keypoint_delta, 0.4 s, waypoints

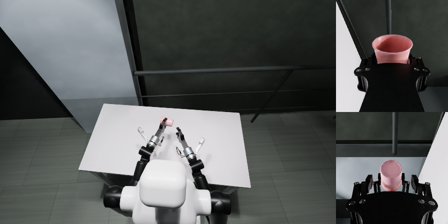R 69 1072 566, -39 0 92, 0 100 0, 67. L -17 1070 642, 46 0 89, 0 -100 0, 60. Camera 1304, 0 83 56, 100 0 0

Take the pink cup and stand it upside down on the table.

R450496568501500500501500500 L500500500500513501499488501
